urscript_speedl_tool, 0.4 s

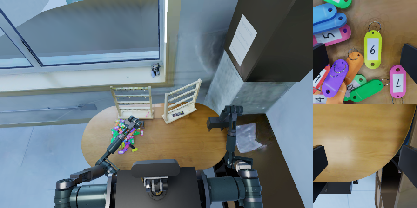R 389 1208 541, 1 100 2, 100 -1 7, 80. L -193 1388 650, 3 97 24, 99 0 -13, 80. Camera 1415, -2 85 53, 100 2 0

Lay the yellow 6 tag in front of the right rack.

speedl(in_tool([0.000, 0.000, 0.000, 0.00, 0.00, 0.00]), a=5) # right
rq_move(3) # right
speedl(in_tool([0.011, 0.008, 0.012, 0.01, -0.01, -0.01]), a=5) # left
rq_move(0) # left
